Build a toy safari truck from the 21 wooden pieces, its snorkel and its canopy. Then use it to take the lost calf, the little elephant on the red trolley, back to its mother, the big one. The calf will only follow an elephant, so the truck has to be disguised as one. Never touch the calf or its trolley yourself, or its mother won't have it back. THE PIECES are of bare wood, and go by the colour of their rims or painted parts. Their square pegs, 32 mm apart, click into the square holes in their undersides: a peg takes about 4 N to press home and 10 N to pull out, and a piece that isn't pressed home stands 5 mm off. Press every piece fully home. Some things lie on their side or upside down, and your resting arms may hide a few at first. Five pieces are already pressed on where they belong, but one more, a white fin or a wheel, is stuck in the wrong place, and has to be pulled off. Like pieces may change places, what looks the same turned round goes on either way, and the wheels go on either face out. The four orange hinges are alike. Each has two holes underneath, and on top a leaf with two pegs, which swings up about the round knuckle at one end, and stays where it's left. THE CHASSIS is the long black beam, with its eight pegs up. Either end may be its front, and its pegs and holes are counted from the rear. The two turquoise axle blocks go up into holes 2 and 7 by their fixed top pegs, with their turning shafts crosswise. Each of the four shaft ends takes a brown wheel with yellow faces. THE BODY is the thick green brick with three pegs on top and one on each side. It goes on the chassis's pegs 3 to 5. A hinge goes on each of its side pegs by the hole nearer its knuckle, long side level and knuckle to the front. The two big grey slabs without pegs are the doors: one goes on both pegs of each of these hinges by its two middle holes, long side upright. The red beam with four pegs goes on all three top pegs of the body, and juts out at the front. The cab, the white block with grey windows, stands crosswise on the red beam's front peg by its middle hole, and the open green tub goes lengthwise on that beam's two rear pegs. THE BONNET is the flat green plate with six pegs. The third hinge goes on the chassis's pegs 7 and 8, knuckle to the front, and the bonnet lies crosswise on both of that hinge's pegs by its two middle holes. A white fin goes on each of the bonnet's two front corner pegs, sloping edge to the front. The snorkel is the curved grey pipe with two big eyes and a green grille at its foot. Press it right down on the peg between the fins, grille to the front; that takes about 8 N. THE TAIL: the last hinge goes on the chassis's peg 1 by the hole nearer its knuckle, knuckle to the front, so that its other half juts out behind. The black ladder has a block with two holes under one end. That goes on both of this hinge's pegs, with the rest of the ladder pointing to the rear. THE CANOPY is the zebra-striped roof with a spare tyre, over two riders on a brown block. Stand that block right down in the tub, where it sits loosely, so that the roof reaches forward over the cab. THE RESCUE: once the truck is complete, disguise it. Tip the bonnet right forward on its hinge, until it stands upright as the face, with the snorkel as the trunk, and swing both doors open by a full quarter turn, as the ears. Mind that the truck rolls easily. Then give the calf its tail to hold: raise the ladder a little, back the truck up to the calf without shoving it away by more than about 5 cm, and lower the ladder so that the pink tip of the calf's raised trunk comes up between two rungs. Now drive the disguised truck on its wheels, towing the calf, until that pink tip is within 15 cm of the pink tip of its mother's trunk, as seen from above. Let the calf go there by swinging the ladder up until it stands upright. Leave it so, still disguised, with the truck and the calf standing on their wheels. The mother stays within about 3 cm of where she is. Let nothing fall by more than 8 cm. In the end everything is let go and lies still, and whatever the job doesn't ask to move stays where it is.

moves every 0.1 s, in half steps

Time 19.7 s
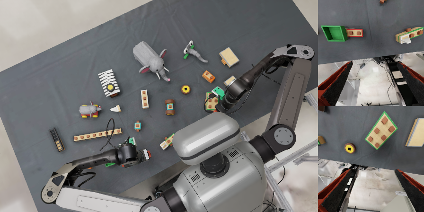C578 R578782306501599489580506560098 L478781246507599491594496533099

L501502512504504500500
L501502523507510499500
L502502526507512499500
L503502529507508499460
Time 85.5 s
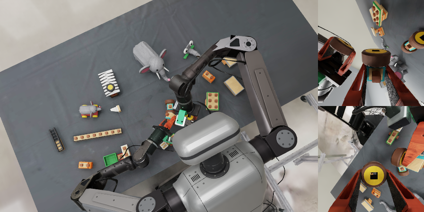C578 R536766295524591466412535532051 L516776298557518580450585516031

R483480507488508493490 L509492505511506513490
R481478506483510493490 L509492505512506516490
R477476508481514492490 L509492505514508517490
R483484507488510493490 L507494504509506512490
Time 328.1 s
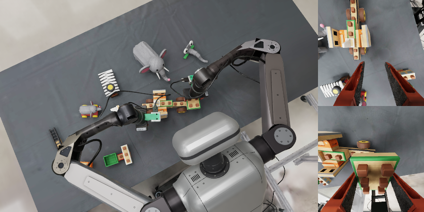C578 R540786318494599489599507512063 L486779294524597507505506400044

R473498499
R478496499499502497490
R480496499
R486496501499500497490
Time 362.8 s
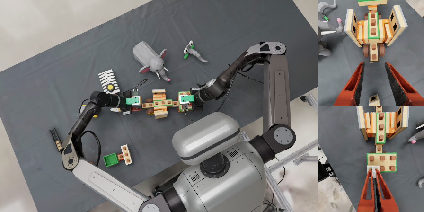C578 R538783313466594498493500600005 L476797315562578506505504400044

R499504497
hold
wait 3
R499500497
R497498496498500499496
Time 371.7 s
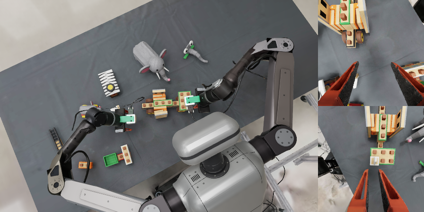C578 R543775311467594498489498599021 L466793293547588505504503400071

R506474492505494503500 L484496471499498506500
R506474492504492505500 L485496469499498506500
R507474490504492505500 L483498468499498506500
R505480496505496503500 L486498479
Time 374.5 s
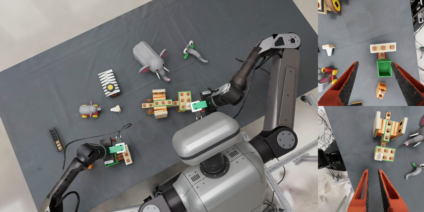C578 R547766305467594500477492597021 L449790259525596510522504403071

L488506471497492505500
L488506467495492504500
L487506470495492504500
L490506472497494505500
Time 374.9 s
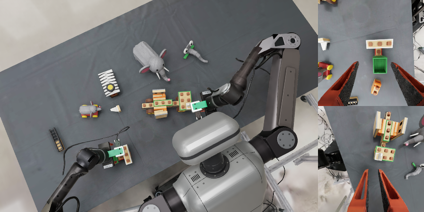C578 R547766305467594500477492597021 L447790254522597509527503404071

L493506476497494505500
L493510478495494504500
L494512481495496504500
L496512482495496502500
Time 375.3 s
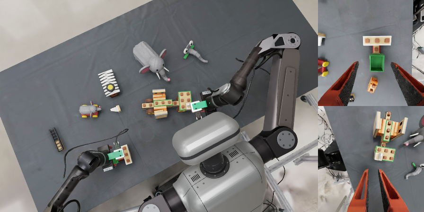C578 R547766305467594500477492597021 L446792252519598508530502405071

L497512485495496502500
L496512486496496503500
L496510486496498503500
L498508487496498503500
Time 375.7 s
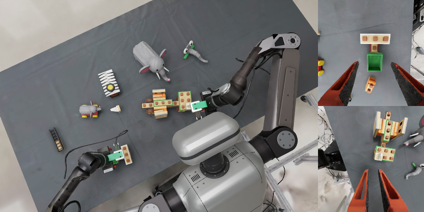C578 R547766305467594500477492597021 L445794249518598506532501405071

L497508489
L498508490497498501500
L499508493
L500508496
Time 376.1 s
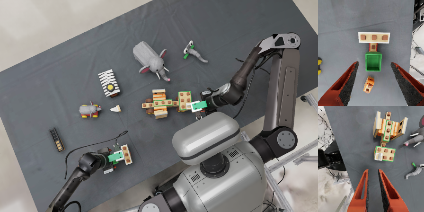C578 R547766305467594500477492597021 L445795248517598506533500405071

L501508498
L501508498
L501508498
L503508499
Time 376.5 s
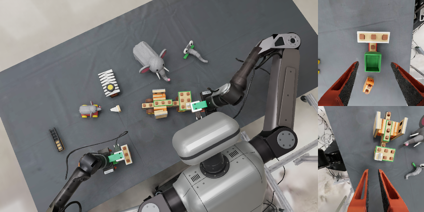C578 R547766305467594500477492597021 L445796248517598505533499406071

L503506499
L503506499
L502508501
L502508501
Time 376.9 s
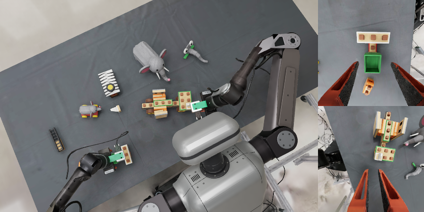C578 R547766305467594500477492597021 L446797248517598505532499405071

L503508499
L500508500
L500506500
L500506500
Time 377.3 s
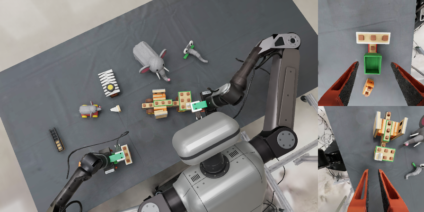C578 R547766305467594500477492597021 L446798248517598505532499405071

L500506500
L500504500
hold
hold
L499514502
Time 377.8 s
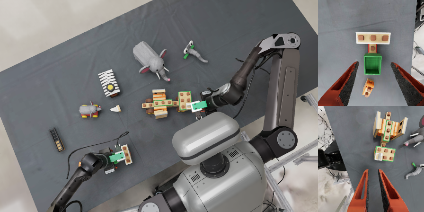C578 R547766305467594500477492597021 L446798248517598505532500405071

L500526504
L503524504
L504522505
L503526504502498501500
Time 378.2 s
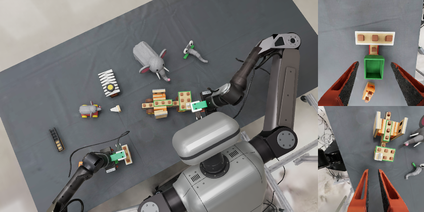C578 R547766305467594500477492597021 L446803249516598506533500406071

L503532504
L504532502
L505532503
L506520501
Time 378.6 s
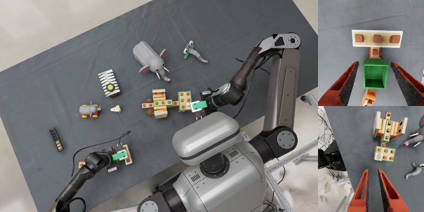C578 R547766305467594500477492597021 L447808249516598506533500406071

L504516500
L502516501
L502514501500500500468
L502506501500500500468
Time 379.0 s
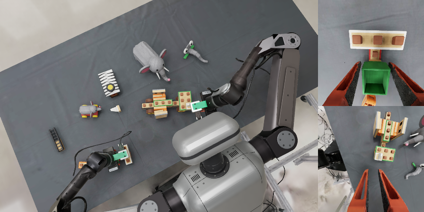C578 R547766305467594500477492597021 L447811250516598506533500406056

L500502500500500500479
L500502500500500500488
L500502500500500500488
L500502500500500500488
L500490500
L500478500
L498470499
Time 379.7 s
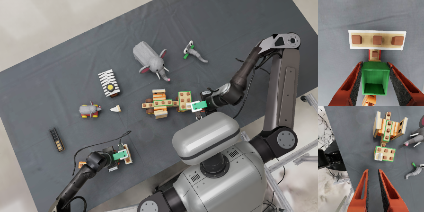C578 R547766305467594500477492597021 L447809250516598506533501406052

L502468501
L504468502
L504466505502500501490
L505466503
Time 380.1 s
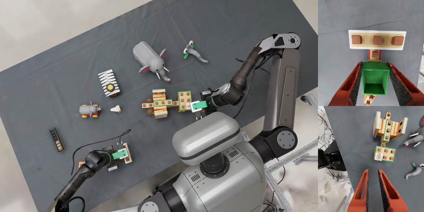C578 R547766305467594500477492597021 L448803251516598507533501406052

L504468502502502501490
L510474507504504500490
L513478514504504500490
L518480517503506499490
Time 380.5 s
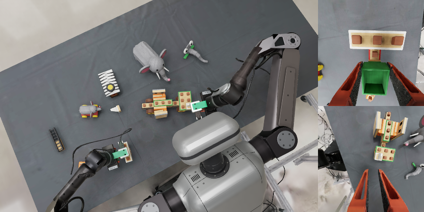C578 R547766305467594500477492597021 L449799253516598509532503405052

L519480519503506499490
L521480520503506499490
L521480520504508500490
L521480520504508500490
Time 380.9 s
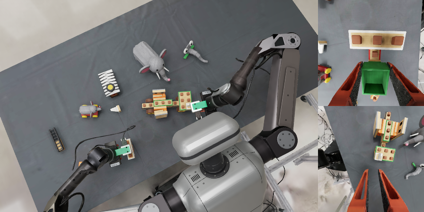C578 R547766305467594500477492597021 L453796257517598511528506404052

L514486512
L514488512503504499490
L517488514503506499490
L521484520503508499490
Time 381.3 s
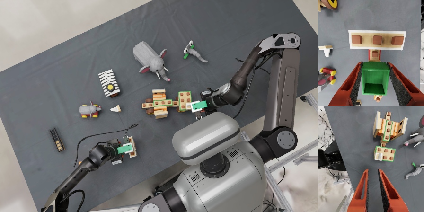C578 R547766305467594500477492597021 L455794260517598512525507404052

L523484521503508499490
L523484521503508499490
L522484519503508499490
L521484520503508499490
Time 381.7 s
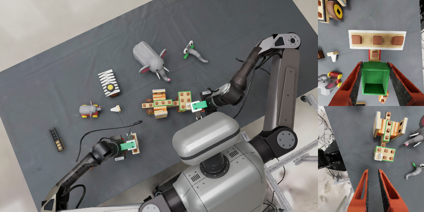C578 R547766305467594500477492597021 L459791264518597513521509403052

L517488516502506501490
L518488517500506500490
L519488519502508501490
L520486522503508499490
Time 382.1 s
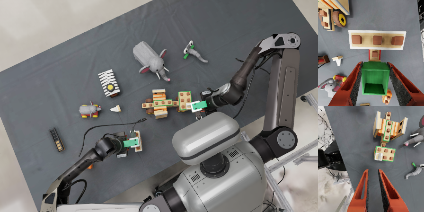C578 R547766305467594500477492597021 L462789267519597513517510402052

L520488522503508499490
L520486522502508501490
L520488522502508501490
L519486524502506501490
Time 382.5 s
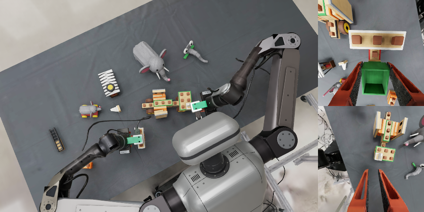C578 R547766305467594500477492597021 L467787272520597514512511401052

L514490517
L515490519502506501490
L516490520502506501490
L519488524502506501490
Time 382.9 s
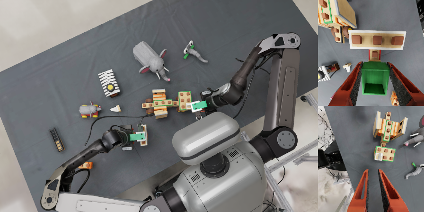C578 R547766305467594500477492597021 L470786276520597514508513401052

L520488522500506500490
L520488522500506500490
L519488524501506503490
L517488523501506503490
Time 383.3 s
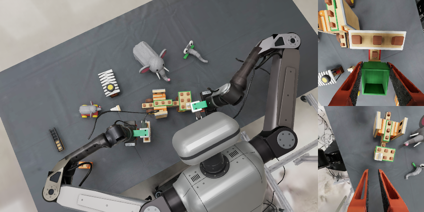C578 R547766305467594500477492597021 L473784279521597514505513401052

L516490517
L516492517502504501490
L516492520500504500490
L517488523499506502490
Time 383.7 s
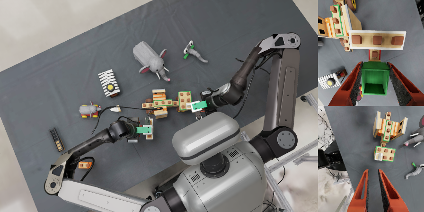C578 R547766305467594500477492597021 L476783283521597513502513401052

L519488524
L522490523501504503490
L520490522502504501490
L519488524502506501490
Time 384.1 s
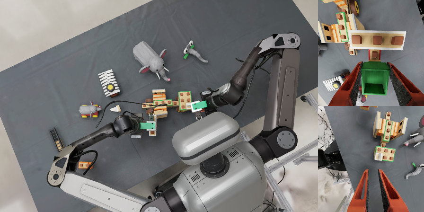C578 R547766305467594500477492597021 L480781287520597513500513401052

L513490518
L516492517
L516492520499502502490
L519490524
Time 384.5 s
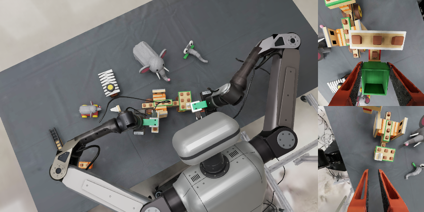C578 R547766305467594500477492597021 L483780291521597513498513401052

L521490525501504503490
L520490522
L520490522
L520490522499502502490
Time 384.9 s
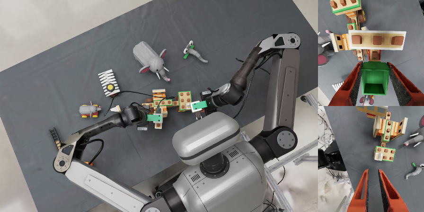C578 R547766305467594500477492597021 L488779296520597513496514401052

L515492519
L515492519
L515494519498500504490
L518492521
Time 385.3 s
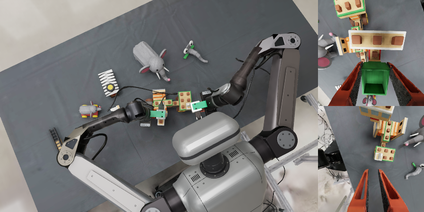C578 R547766305467594500477492597021 L491778300519598512496513401052

L522492523
L521492525
L519492524499500502490
L520492522
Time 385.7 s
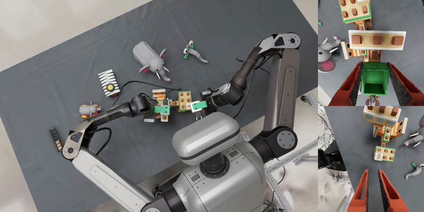C578 R547766305467594500477492597021 L495777304519598511495512401052

L520492522496498503490
L520494522
L519494524
L520494522497498501490
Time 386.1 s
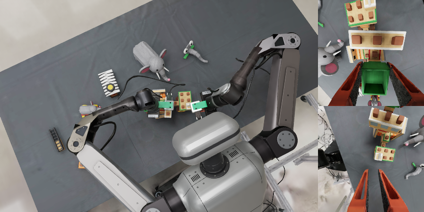C578 R547766305467594500477492597021 L499777309518598509497510401052

L519494524496496503490
L516494520
L517496518497498501490
L516500517497496501490
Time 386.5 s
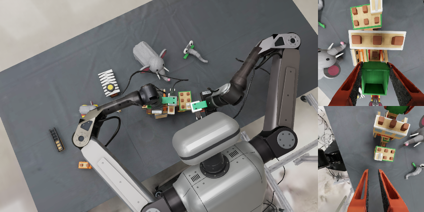C578 R547766305467594500477492597021 L502777312517598508498508400052

L513500518497494501490
L513500514496496503490
L511502513495496502490
L512502511
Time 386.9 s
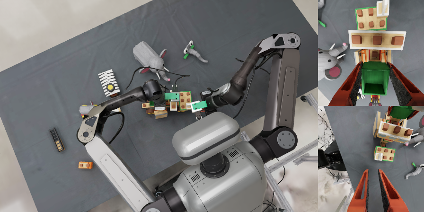C578 R547766305467594500477492597021 L505777316517598506502506400052

L510500507497496501490
L506504506497496501490
L504508505496496500490
L503508504496496500490
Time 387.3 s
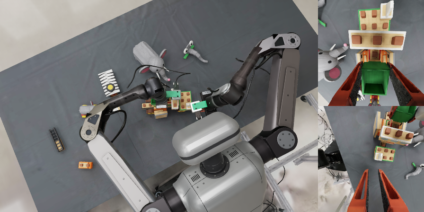C578 R547766305467594500477492597021 L506778317517598505505504400052

L502508501496496500490
L502506501496496500490
L501506503
L502506501496496500490
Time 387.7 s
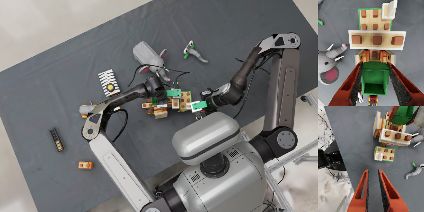C578 R547766305467594500477492597021 L506779318517598503507502400052

L502504501
L502504501
hold
L498502499
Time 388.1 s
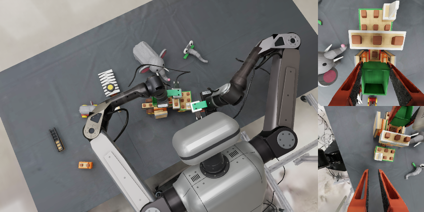C578 R547766305467594500477492597021 L507781318517598502508501400052

L498504499
L498504499
L498504499
L498504499
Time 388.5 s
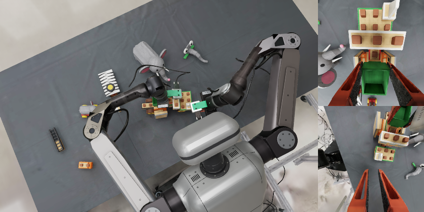C578 R547766305467594500477492597021 L507782318518598502508500400052

L497504501
L497504501
L497504501
L498504499
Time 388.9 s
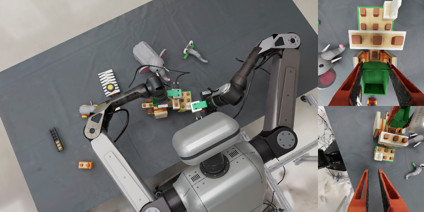C578 R547766305467594500477492597021 L507783318518598502508500400052

L498504499
hold
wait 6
L500502500
L502502501500498500490
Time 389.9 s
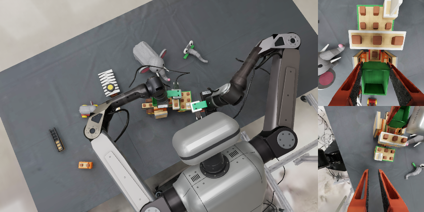C578 R547766305467594500477492597021 L507783318517599502508500400052

L503504499
L504506497
L504506497
L504506497
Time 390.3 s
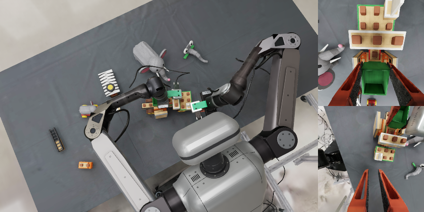C578 R547766305467594500477492597021 L507784318517599502509500400052

L504506497
L503506499
L501504498
hold
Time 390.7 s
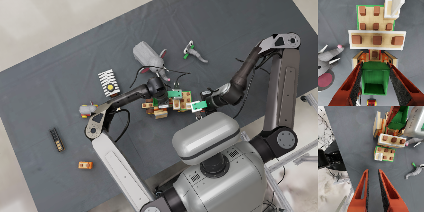C578 R547766305467594500477492597021 L508785318517599502509500400052

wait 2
L501504498
L501504498
L503504499
L503506499
L503506499
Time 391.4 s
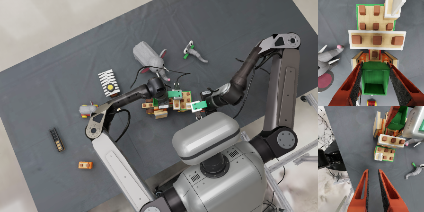C578 R547766305467594500477492597021 L508785318517599502509500400052

L503506499
L503506499
L501506498
L500504500
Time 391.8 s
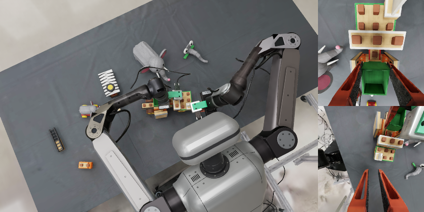C578 R547766305467594500477492597021 L508786318517599502509500400052

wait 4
L500506500
L501510498
L499514497498498499490
L498516495
